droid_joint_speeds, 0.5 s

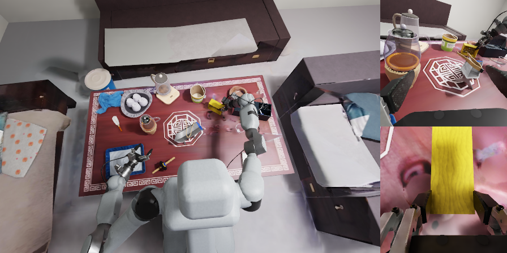R joints -10 66 4 31 -16 -18 -65, 688 -258 73, 30 40 -87, 80 -60 0, 56. L joints 115 -43 -49 -105 -59 -11 39, 352 310 224, 80 -57 -22, -49 -81 30, 100. Camera 0 40 1411, 37 -2 -93, -7 -100 0

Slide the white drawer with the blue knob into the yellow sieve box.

[-0.01, -0.04, 0.01, 0.11, 0.01, -0.08, -0.06, 0.86, -0.41, -0.21, 0.48, -0.14, -0.46, 0.46, -0.18, 0.00]
